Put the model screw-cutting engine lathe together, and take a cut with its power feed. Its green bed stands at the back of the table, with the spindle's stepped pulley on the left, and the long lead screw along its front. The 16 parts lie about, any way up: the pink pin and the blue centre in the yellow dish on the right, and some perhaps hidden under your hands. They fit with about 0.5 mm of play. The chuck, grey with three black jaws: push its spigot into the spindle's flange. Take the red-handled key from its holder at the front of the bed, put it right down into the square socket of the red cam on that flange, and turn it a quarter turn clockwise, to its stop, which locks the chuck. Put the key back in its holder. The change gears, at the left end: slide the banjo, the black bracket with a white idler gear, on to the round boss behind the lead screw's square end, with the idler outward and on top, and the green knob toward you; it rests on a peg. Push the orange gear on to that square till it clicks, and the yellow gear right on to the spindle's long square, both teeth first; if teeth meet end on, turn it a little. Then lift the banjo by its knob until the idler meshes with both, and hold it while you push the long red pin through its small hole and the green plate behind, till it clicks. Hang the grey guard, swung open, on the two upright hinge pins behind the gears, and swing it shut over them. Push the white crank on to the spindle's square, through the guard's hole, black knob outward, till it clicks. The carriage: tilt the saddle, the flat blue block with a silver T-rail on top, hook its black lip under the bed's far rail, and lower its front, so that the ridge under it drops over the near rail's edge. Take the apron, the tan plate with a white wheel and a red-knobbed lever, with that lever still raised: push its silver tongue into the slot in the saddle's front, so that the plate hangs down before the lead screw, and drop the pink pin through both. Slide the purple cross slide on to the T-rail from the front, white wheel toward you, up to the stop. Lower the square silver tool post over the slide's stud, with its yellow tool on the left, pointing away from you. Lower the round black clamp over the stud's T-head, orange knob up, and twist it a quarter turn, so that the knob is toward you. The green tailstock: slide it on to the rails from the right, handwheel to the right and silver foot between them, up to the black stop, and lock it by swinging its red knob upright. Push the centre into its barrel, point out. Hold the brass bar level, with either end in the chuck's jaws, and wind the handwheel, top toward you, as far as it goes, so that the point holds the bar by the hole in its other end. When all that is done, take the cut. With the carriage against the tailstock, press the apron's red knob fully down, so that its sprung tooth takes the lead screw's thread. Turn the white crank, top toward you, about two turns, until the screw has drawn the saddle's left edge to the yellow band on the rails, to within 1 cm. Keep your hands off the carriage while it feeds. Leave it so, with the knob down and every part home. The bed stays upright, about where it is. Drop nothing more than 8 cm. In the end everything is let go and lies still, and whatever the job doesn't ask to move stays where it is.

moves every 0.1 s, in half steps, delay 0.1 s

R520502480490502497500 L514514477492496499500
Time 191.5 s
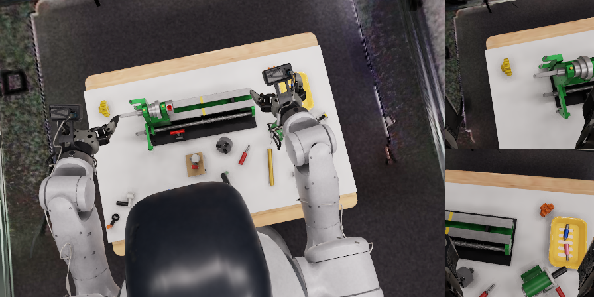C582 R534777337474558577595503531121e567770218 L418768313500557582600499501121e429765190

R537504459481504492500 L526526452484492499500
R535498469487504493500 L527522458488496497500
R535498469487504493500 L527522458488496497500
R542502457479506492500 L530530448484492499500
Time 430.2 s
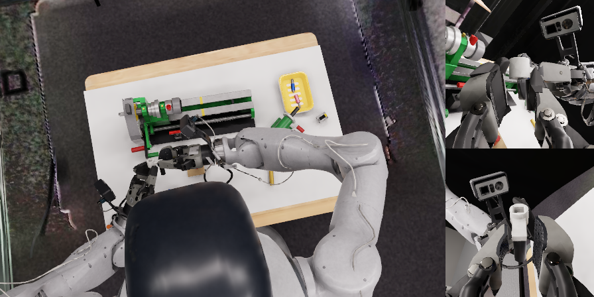C582 R456789283401504486494578563024e579737278 L453790283540474588557432454017e388748194

R498496500
R498496500
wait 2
R512498503
R524498504
R535500517502500496500
R540500525502500494500
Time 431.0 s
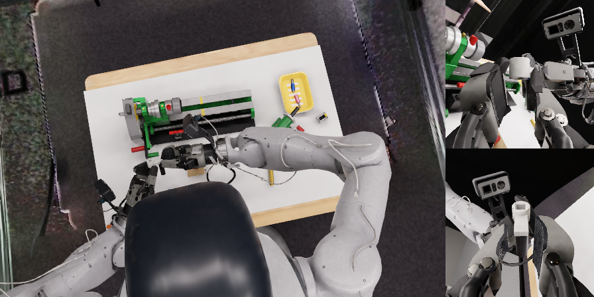C582 R459789284401504486494578563024e581736278 L453790283540474588557432454017e388747194

R528496526502502494500 L472504504503504510490
R515498519 L443508507504510520490
R509496515500500496500 L427512512506510525490
R505500510 L428512516506510525490
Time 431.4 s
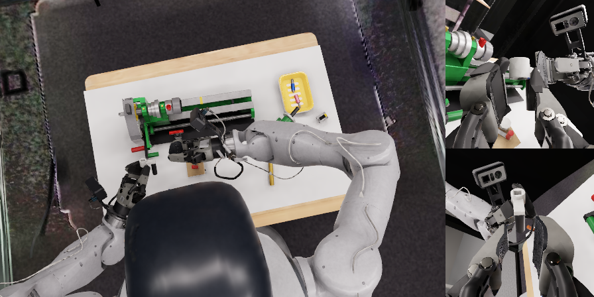C582 R463788288401508486497577564024e584733278 L446791284546475585561438450017e385744195

R504500506 L430512516506512527490
L445508516506510523490
L444510518508512527490
L440514521508514531490
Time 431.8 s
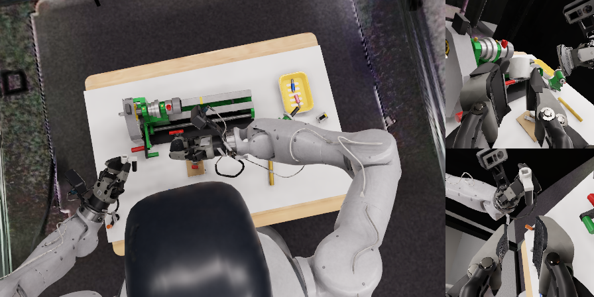C582 R464788289401509486498577564024e585732278 L434793286557481580565452442017e380739198

L454510518504508520490
Re503508492 L465508517506508521490
Re503510492 L460514519508514529490
R492496523502500494500 L449514530509516533490
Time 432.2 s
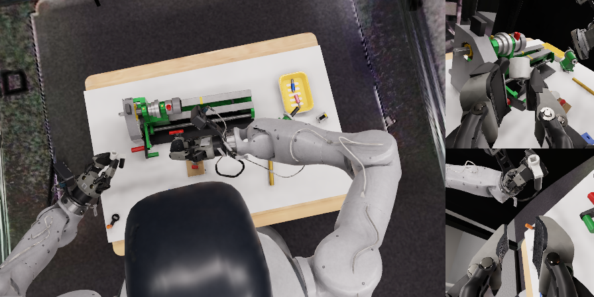C582 R464788289401509486498577564024e585732278 L425796290566488574567466434017e378737201

R482496545503500486500 L453514532509516535490
R475488560505502484500 L463516533509514535490
R475486558507500487500 L467516531507516533490
R483488535505500492500 L471514532507516533490
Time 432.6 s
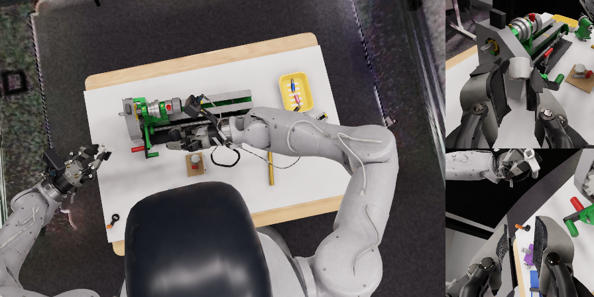C582 R462788297403519487506576565024e582730281 L416799296576501565565487425017e378735208

R491492513 L471514536509516533490
R488496521502500494500 L475514534509516533490
R481494543503500488500 L477514534509516533490
R475488556505500484500 L483514535509516533490
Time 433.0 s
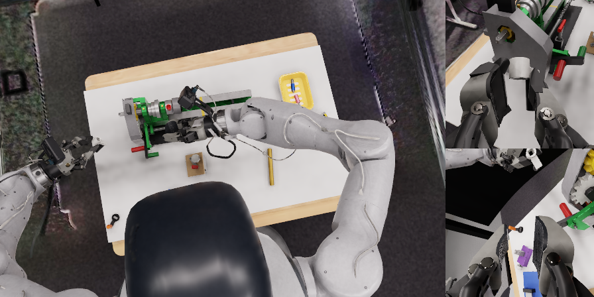C582 R460788303404525487510574566024e580727283 L410802302581516556556507417017e380734217

R475486558507500485500 L487516537509514533490
R473484558507502487500e469492514 L495516538509516533490
R473486558505502486500e467494511 L501516538507516535490
R474486554505502486500 L511514543507516535490
